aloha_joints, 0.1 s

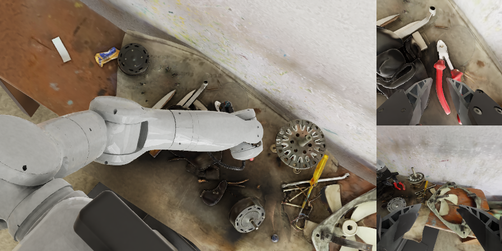R joints -140 -68 129 -103 18 6 49, 241 -406 255, 74 31 -60, 37 -93 -3, 79. L joints 59 -87 -24 -44 -116 -18 63, 380 77 34, 12 21 -97, 86 -51 0, 30. Camera 114 -28 1313, 16 15 -98, 68 -73 0
[1.023, -1.514, -0.427, -0.766, -2.023, -0.313, 1.100, 0.38, -2.436, -1.180, 2.253, -1.798, 0.318, 0.109, 0.850, 1.00]

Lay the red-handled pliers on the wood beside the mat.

[1.013, -1.559, -0.434, -0.659, -2.031, -0.293, 1.042, 0.36, -2.436, -1.180, 2.253, -1.798, 0.318, 0.109, 0.850, 1.00]
